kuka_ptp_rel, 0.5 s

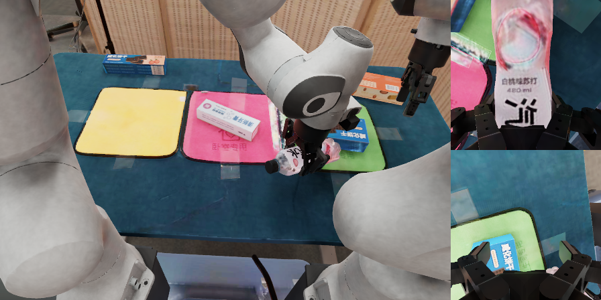R joints -10 1 -8 -132 -3 116 41, 410 -392 178, -29 5 -96, -93 21 29, 85. L joints -53 10 -2 -138 3 144 -43, 281 -140 89, -1 7 -100, -86 -51 -3, 57. Camera -172 6 664, 63 4 -77, 9 -100 2

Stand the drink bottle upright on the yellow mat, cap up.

L: PTP_REL {A1 3.46, A2 -0.68, A3 3.87, A4 4.25, A5 13.08, A6 -19.07, A7 14.62}
L: GRIP(16.9)
